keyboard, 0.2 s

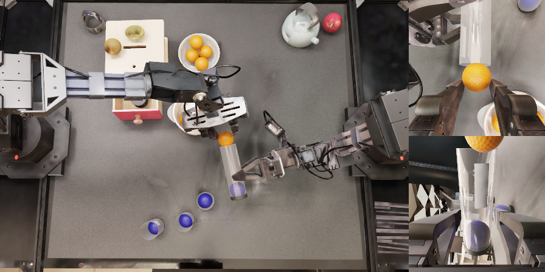R 80 850 56, -97 10 -23, 6 98 17, 42. L 53 846 160, 30 93 -21, -95 27 -19, 36. Camera 943, 0 98 18, 100 0 0

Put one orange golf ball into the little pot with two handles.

R> w1 x42 L> x36
